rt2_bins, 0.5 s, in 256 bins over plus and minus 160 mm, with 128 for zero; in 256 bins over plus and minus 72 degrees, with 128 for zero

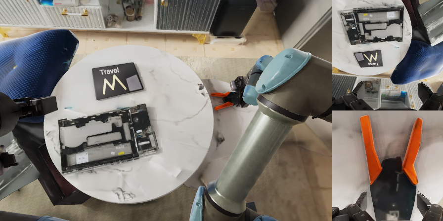R 556 -442 11, 0 5 -100, 100 0 0, 81. L 373 288 610, 50 0 -87, 1 100 1, 88. Camera 146 67 1070, 35 -13 -93, -17 -98 7

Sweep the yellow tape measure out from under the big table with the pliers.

0 127 120 130 183 128 127 20 128 128 128 128 128 128 0
